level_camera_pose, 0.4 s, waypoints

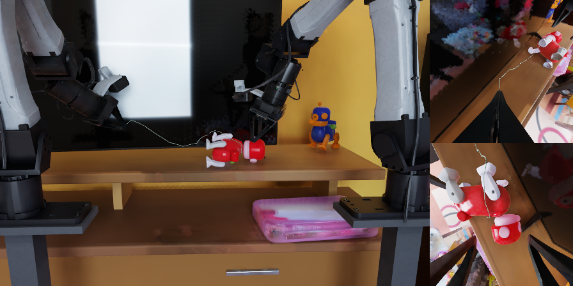R 110 152 849, -36 92 14, 34 -2 94, 85. L -233 128 833, 55 59 59, 74 -1 -68, 0. Camera 232, 0 21 98, 100 0 0
R528538462464592514534498594085 L442532458555559559574499432000

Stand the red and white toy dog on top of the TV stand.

R529537462450586512534507594086 L442532458555558560574499432000
